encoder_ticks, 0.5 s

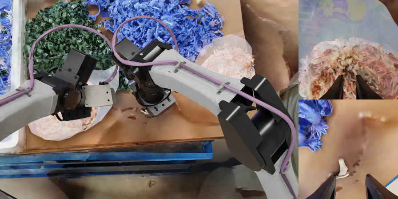R joints 46 129 101 -65 0 98, 288 -6 42, -4 -3 -100, -79 -62 5, 33. L joints -26 97 51 -29 -8 55, 307 189 33, 29 2 -96, -94 -18 -29, 14. Camera -3 1 854, 36 0 -93, 1 -100 0
2577,3513,3194,1312,2046,3166,33,1754,3154,2627,1723,1955,2673,14

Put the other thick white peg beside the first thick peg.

2576,3526,3159,1382,2044,3155,32,1754,3154,2627,1723,1955,2673,13
